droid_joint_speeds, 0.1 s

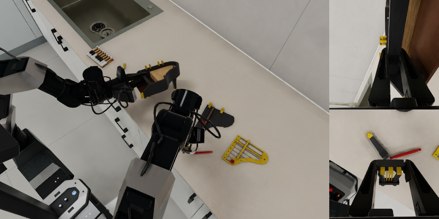R joints 18 109 -101 60 -8 -16, 366 -248 92, 39 1 -92, 50 -84 21, 33. L joints -44 120 -67 -52 25 66, 445 1 131, 93 -35 -8, -22 -36 -91, 14. Camera 96 -385 750, 40 33 -85, 63 -77 -1

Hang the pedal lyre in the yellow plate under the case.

[0.15, -0.07, 0.16, -0.37, -0.24, 0.62, 1.00, -0.03, -0.07, -0.15, 0.46, 0.20, -0.70, 1.00]
